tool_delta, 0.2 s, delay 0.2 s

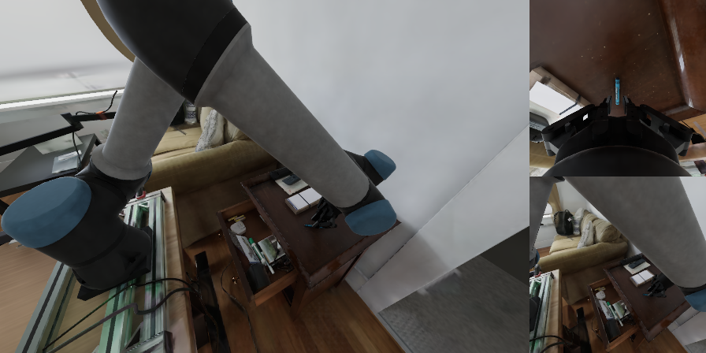R 175 508 349, -37 93 5, -13 0 -99, 24. Camera 547, -2 64 77, 100 3 0

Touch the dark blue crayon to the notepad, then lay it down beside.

R504500507500500500501
